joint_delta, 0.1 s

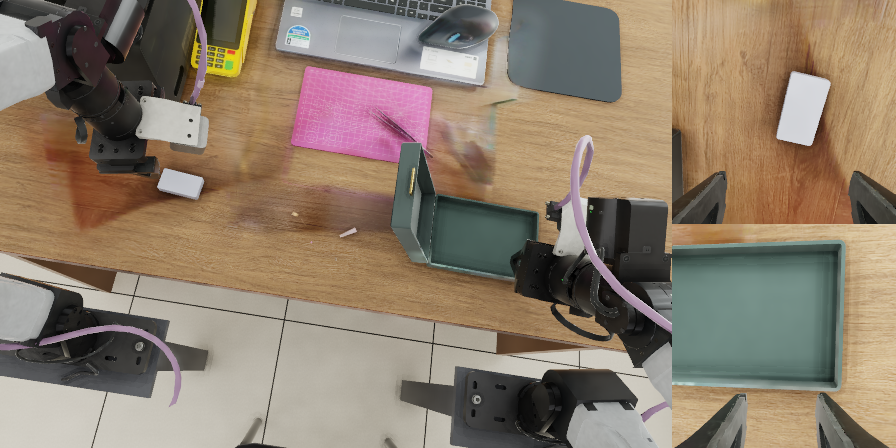R joints 9 50 25 -43 -1 11, 185 -275 82, 37 9 -92, -1 -99 -10, 35. L joints -7 86 55 -55 8 75, 254 257 99, 4 -14 -99, -99 -14 -2, 62. Camera 3 11 705, 30 -2 -95, 15 -99 7

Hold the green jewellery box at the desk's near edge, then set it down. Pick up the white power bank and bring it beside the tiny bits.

R457456443607521441499 L482521493509491542501
